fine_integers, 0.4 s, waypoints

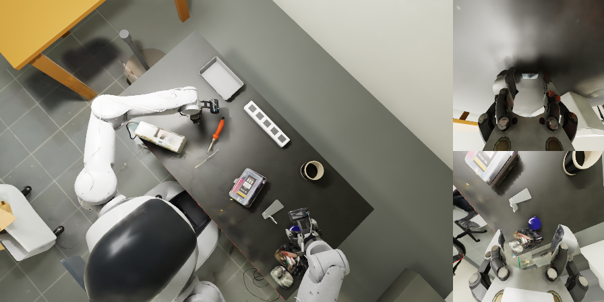R 403 -344 244, 15 28 -95, 88 -47 0, 99. L 434 330 12, 0 0 -100, -59 -81 0, 51. Camera 306 -26 1275, 9 10 -99, 73 -69 0
40328,-34351,24359,-25345,-15133,-4145,9900,43421,32974,1211,29838,-9755,39,5081

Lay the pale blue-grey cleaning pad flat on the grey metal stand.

40595,-34793,25237,-25451,-14729,-4497,10038,43434,32977,1213,29838,-9739,44,5030
